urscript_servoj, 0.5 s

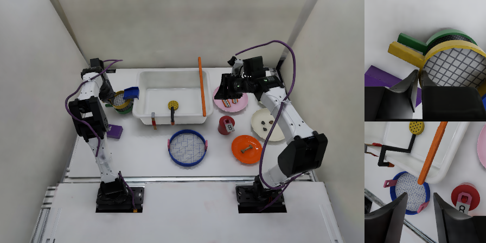R joints 14 88 86 -44 -25 10, 358 -133 255, 51 55 -66, 37 -83 -41, 39. L joints 12 125 109 -56 -4 -13, 457 402 91, 30 11 -95, 43 -90 3, 5. Camera -201 36 959, 52 0 -85, -1 -100 0
servoj([0.2466, 1.5376, 1.4970, -0.7751, -0.4342, 0.1755]) # right
rq_move(142) # right
servoj([0.2095, 2.1786, 1.8968, -0.9733, -0.0617, -0.2334]) # left
rq_move(240) # left

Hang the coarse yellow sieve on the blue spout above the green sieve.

servoj([0.2116, 2.1772, 1.9428, -1.0220, -0.0554, -0.2214]) # left
rq_move(255) # left
